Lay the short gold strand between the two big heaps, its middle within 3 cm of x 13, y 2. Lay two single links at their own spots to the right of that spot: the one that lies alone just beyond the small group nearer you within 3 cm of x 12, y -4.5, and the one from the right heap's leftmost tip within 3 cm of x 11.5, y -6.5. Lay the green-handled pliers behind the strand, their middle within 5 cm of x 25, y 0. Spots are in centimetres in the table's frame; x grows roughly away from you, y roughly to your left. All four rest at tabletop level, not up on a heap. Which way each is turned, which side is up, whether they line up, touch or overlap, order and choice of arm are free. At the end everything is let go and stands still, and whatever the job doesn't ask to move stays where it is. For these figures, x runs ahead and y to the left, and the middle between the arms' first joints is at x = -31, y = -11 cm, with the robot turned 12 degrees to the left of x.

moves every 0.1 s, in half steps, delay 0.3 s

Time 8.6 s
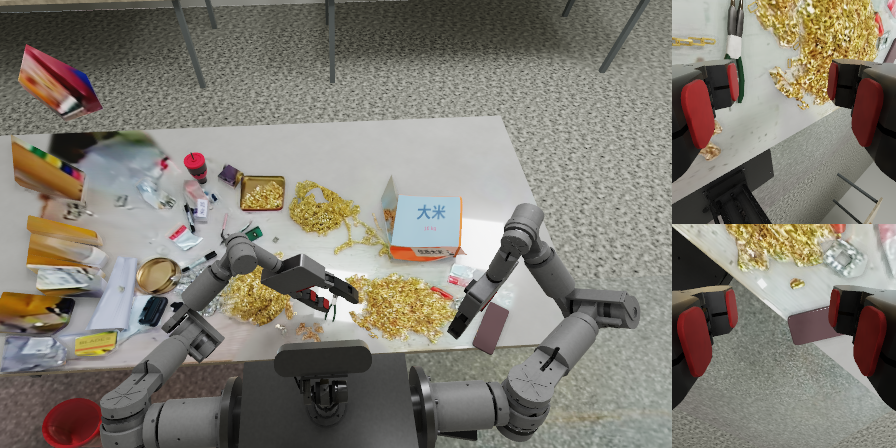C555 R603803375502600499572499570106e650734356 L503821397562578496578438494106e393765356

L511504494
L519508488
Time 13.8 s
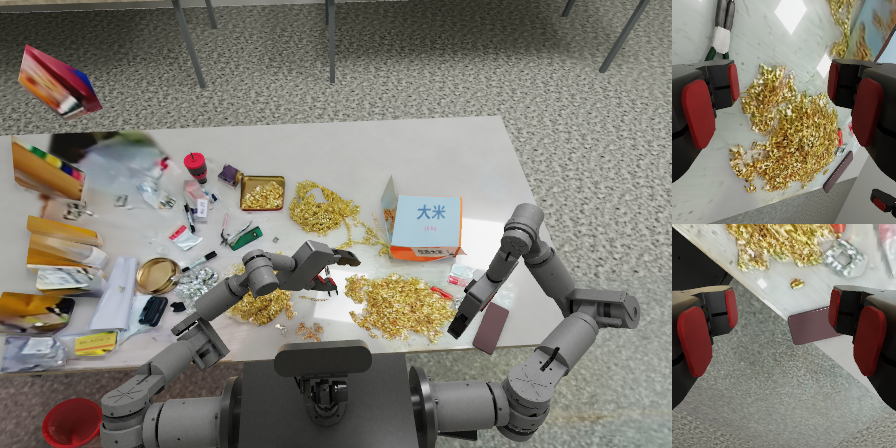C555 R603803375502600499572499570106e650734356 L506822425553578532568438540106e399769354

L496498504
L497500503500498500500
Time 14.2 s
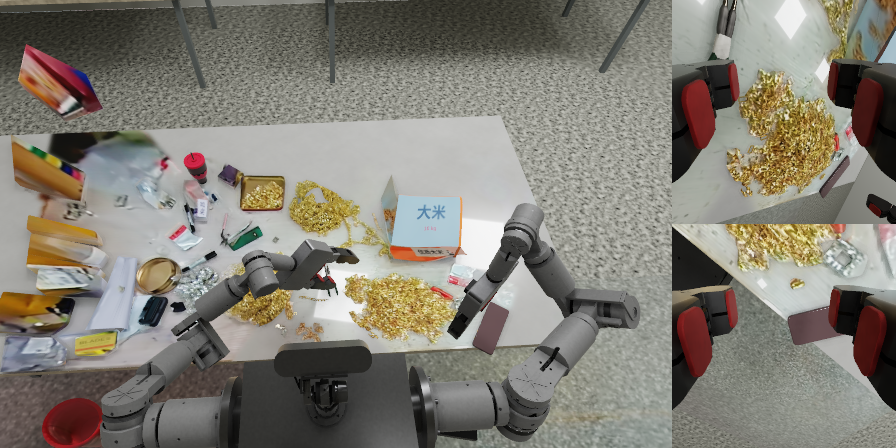C555 R603803375502600499572499570106e650734356 L505822426553578533567438541106e399769354

L496500504
L497500506500496500500
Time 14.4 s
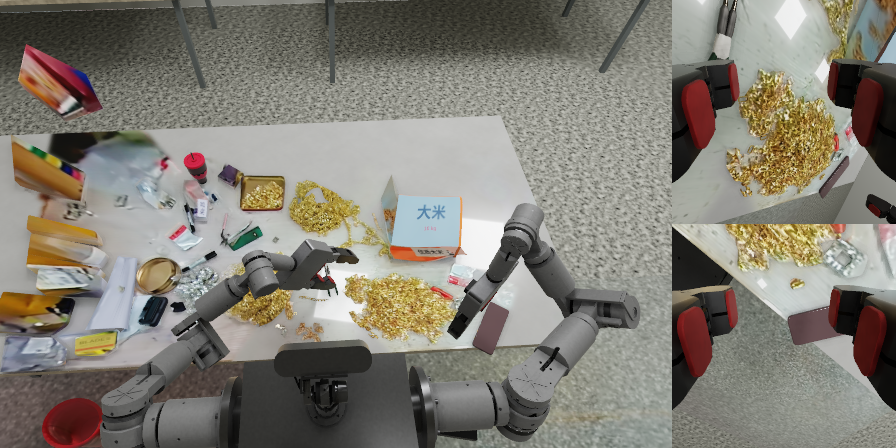C555 R603803375502600499572499570106e650734356 L505822426552578533566438541106e399769354

L497498503
L497498503
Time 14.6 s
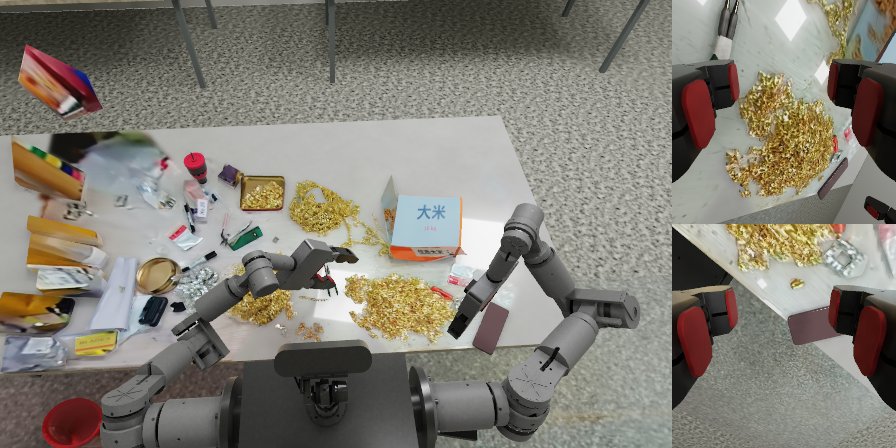C555 R603803375502600499572499570106e650734356 L504821427552578534566438542106e399769354

L497500503500498500500
L497498503
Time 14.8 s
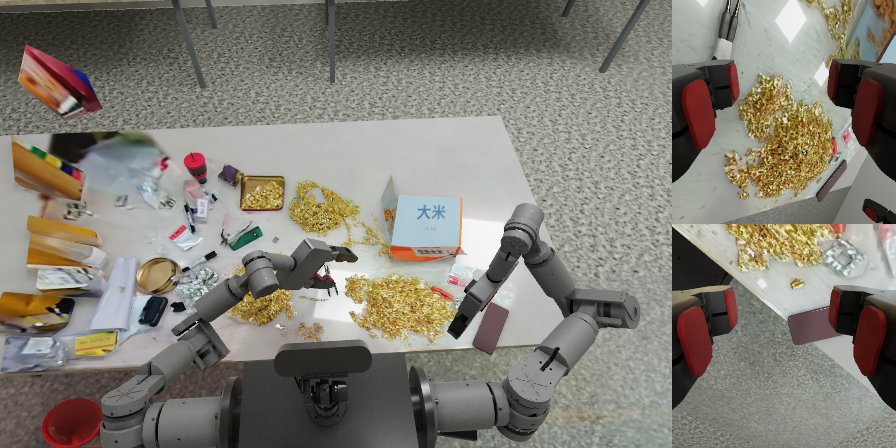C555 R603803375502600499572499570106e650734356 L504821427552578535565438543106e399769354

L497500503
hold
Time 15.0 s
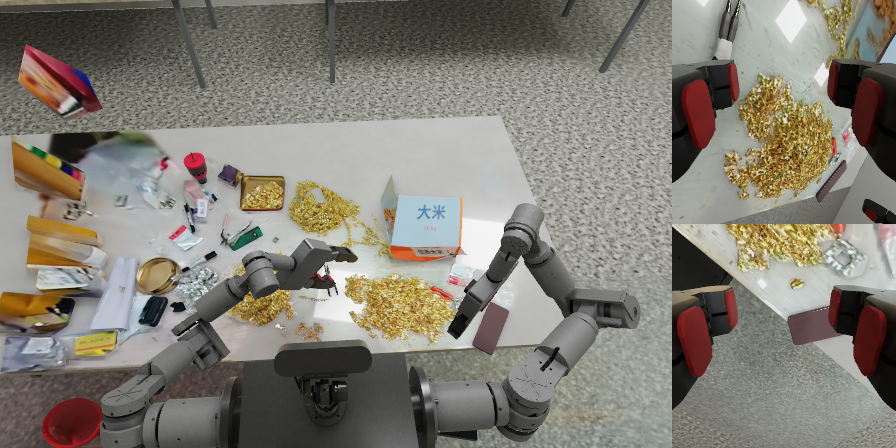C555 R603803375502600499572499570106e650734356 L504821427551578535565438543106e400769354

hold
hold
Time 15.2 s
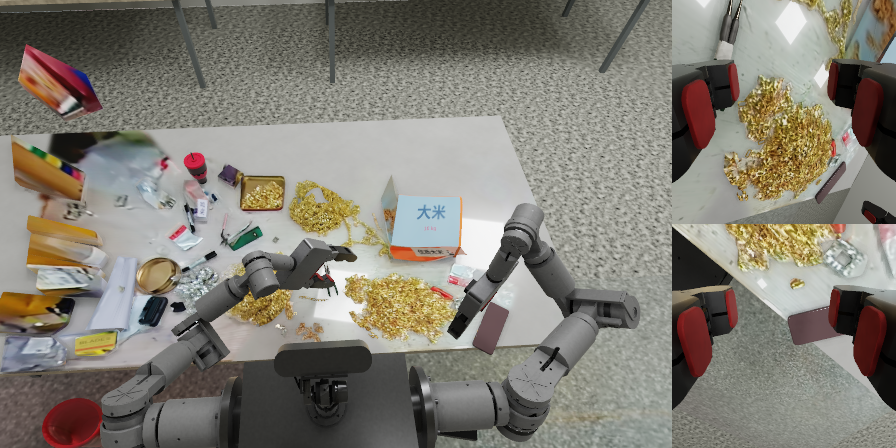C555 R603803375502600499572499570106e650734356 L504821428551578535565438544106e400769354

L500502511500496500500
L501506520
L499506521501496501500
L499506518501496501500
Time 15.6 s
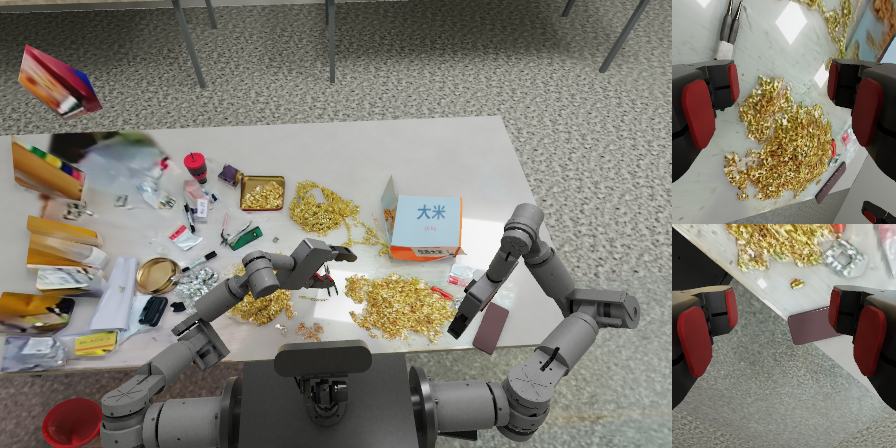C555 R603803375502600499572499570106e650734356 L504821428551578535565438544106e400769354

L499506518
L500504511500498500500
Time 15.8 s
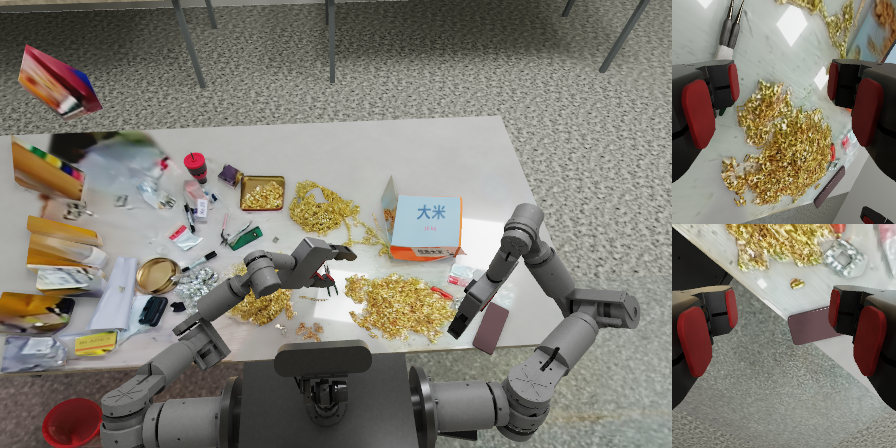C555 R603803375502600499572499570106e650734356 L504822429550579536564438545106e400769354

L500504508
L499506510500498500500e495492506
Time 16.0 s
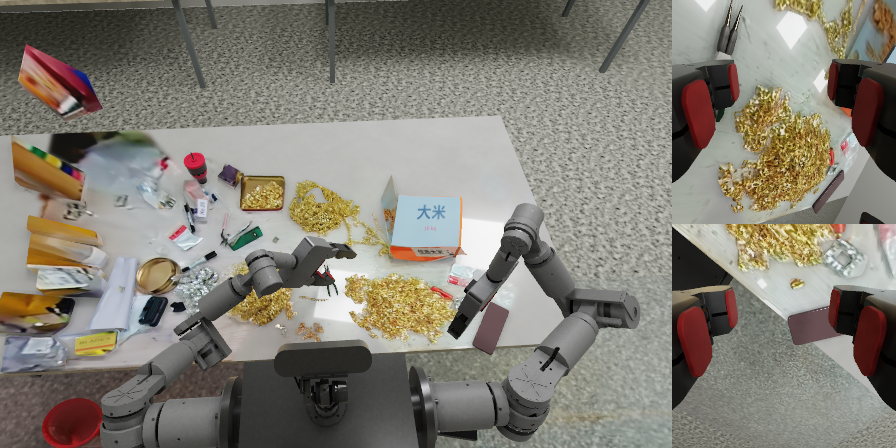C555 R603803375502600499572499570106e650734356 L503823432549579537564438546106e401768354

L499508510e495492506
L499506510
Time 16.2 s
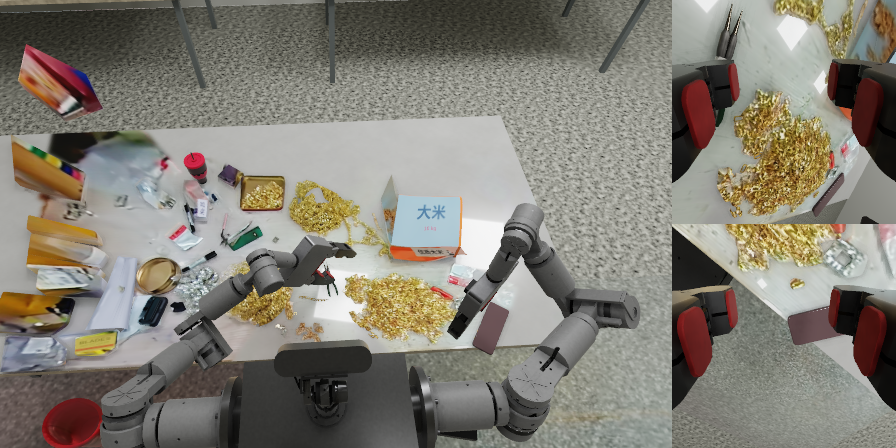C555 R603803375502600499572499570106e650734356 L503824433549579537564438546106e401768354

L500506508500498500500
L499508504
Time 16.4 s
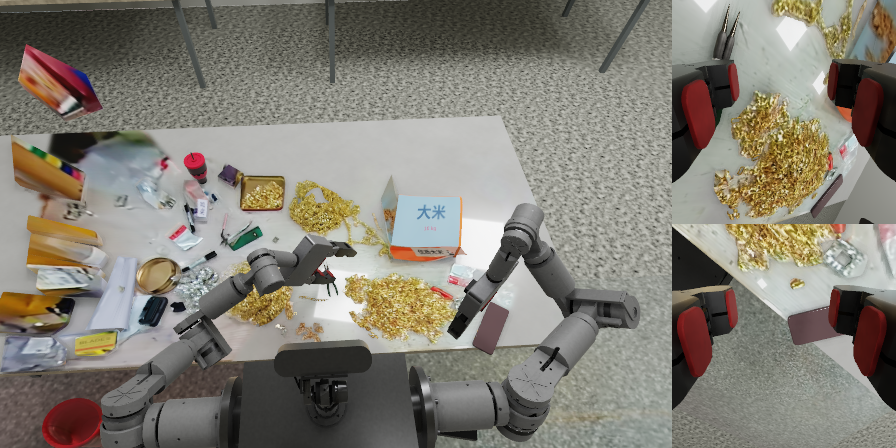C555 R603803375502600499572499570106e650734356 L504824434549578538563438547106e401767355

L499508501
L500506500
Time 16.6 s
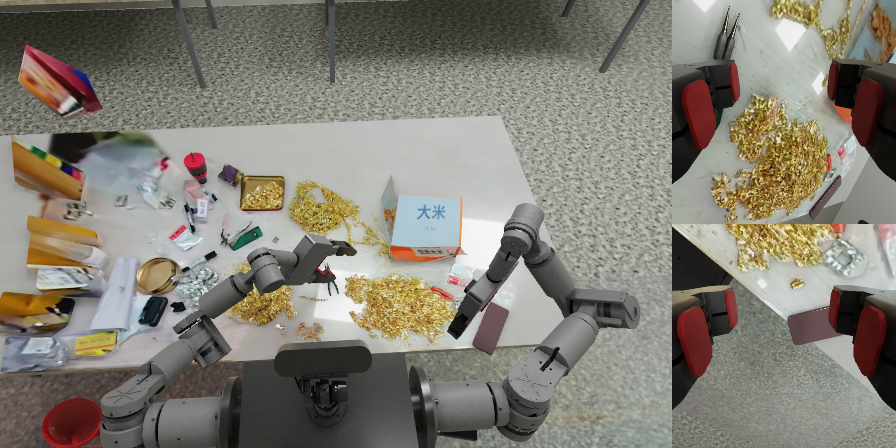C555 R603803375502600499572499570106e650734356 L504824435549578538563438547106e401767355

L497506497
L496506496
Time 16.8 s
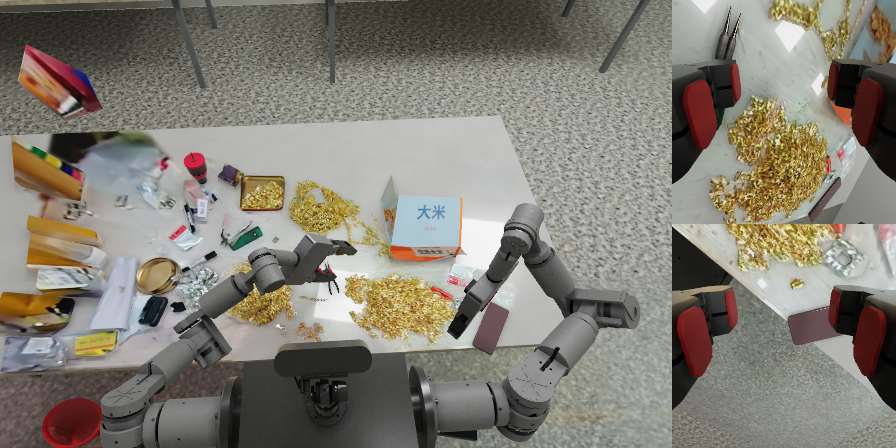C555 R603803375502600499572499570106e650734356 L504824436549578539562437547106e401767355

L496506496
L494506497
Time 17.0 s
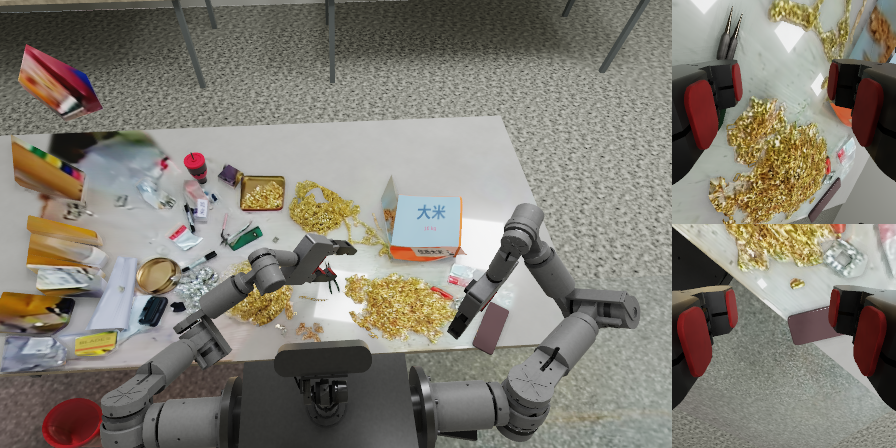C555 R603803375502600499572499570106e650734356 L504825436549578539562437547106e401767355

L494508497
L497506497
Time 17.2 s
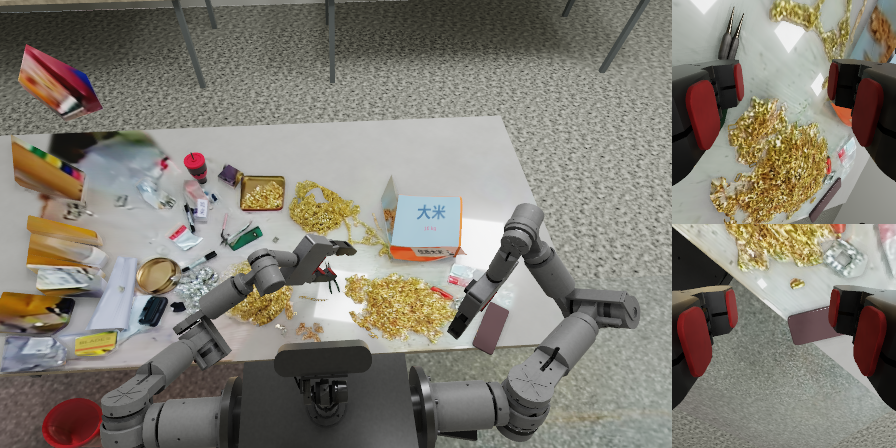C555 R603803375502600499572499570106e650734356 L504825436549578539562437546106e401768354

L497506497
L496506496
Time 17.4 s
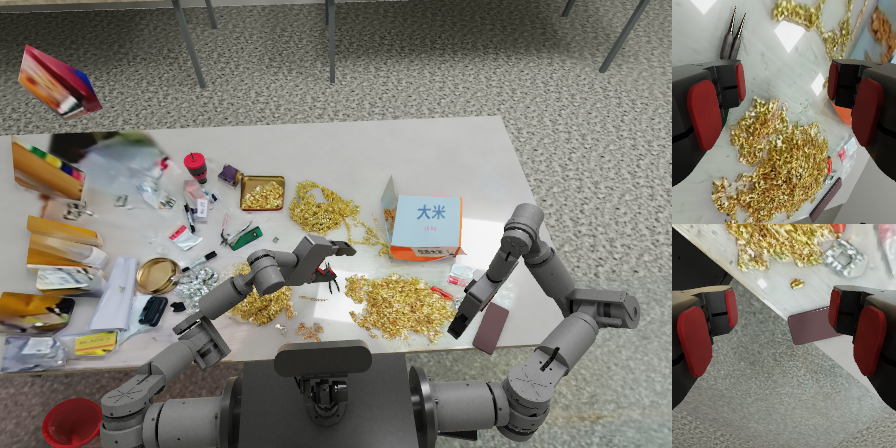C555 R603803375502600499572499570106e650734356 L504825436549578539562437546105e400768354

L496506496
L494508497
